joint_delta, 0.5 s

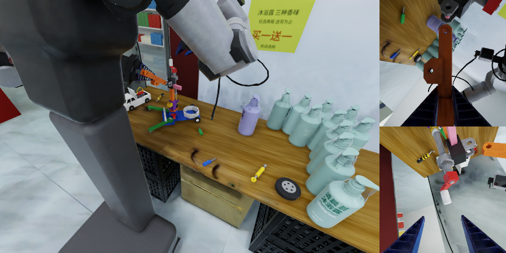R joints -41 -32 8 -87 -82 83 52, 438 -48 348, 9 75 -66, -91 33 24, 59. L joints 12 24 -12 -122 85 57 39, 255 -2 298, 32 -90 -31, 61 -5 79, 22. Camera -279 -440 585, 69 33 -64, 44 -90 1

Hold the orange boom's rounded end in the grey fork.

R500500500500500500500501 L466506500508490508458478
